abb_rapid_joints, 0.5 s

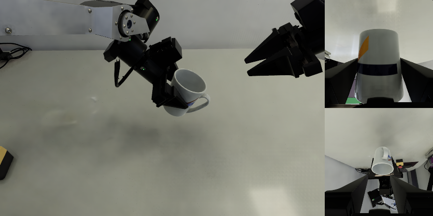R joints -4 103 90 -67 -53 -76, 367 -176 247, 14 79 -59, -98 19 2, 49. L joints -29 122 101 -47 38 56, 377 -37 159, -1 -68 -73, 100 -2 1, 75. Camera 32 2 462, 70 3 -71, 1 -100 -2
T_ROB_R: MoveAbsJ [-3.9,102.7,90.2,-66.7,-53.4,-76.2], vmax, fine, tool0;
T_ROB_R: g_MoveTo 48.7;
T_ROB_L: MoveAbsJ [-28.5,122.0,101.2,-46.6,37.6,55.9], vmax, fine, tool0;
T_ROB_L: g_MoveTo 74.5;

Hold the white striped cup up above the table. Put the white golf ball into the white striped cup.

T_ROB_R: MoveAbsJ [-4.8,101.6,89.7,-66.3,-53.5,-75.2], vmax, fine, tool0;
T_ROB_R: g_MoveTo 48.4;
T_ROB_L: MoveAbsJ [-11.1,124.2,75.1,-21.1,62.8,67.2], vmax, fine, tool0;
T_ROB_L: g_MoveTo 34.2;
